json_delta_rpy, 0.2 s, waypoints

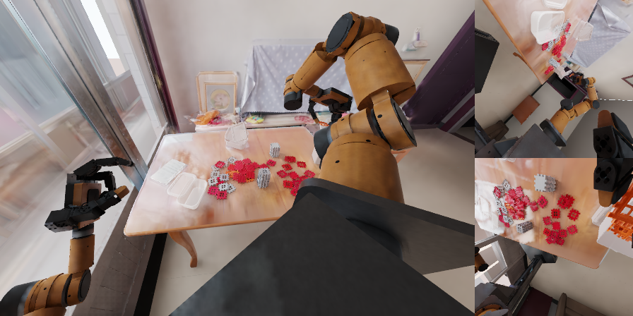R 395 -896 259, -17 35 -92, 89 46 2, 50, tips -93 -73 150, -112 -134 149, -79 -142 150, -38 -90 42, -19 -109 35. L 523 40 329, -39 -92 2, 92 -39 10, 69, tips -93 70 152, -117 143 154, -92 160 151, -37 91 42, -18 109 35. Base. Head -38 42. Camera 79 -39 686, 59 -46 -66, -61 -79 0

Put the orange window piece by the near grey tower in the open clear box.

{"right": {"position": {"x": -41.2, "y": -13.8, "z": -18.9}, "rotation": {"roll": 7.3, "pitch": 2.8, "yaw": -3.1}, "grip": 0.32, "thumb": {"thumb_x": 0.0, "thumb_y": 0.1, "thumb_z": 0.1}, "index": {"index_x": -0.2, "index_y": 0.0, "index_z": -0.8}, "ring": {"ring_x": 0.0, "ring_y": -0.2, "ring_z": 0.5}, "little": {"little_x": 0.0, "little_y": 0.0, "little_z": -0.2}}, "left": {"position": {"x": 0.0, "y": -0.1, "z": -0.3}, "grip": 0.45, "thumb": {"thumb_x": 0.2, "thumb_y": 0.1, "thumb_z": -0.1}, "index": {"index_x": -0.3, "index_y": 0.4, "index_z": -0.1}, "middle": {"middle_x": -0.1, "middle_y": 0.1, "middle_z": -0.1}, "ring": {"ring_x": 0.0, "ring_y": 0.1, "ring_z": 0.3}, "little": {"little_x": 0.0, "little_y": 0.1, "little_z": 0.2}}, "base": {"forward": 0.0, "left": 0.0, "turn_left": -0.1}, "head": {"pan": 0.1, "tilt": 0.0}}
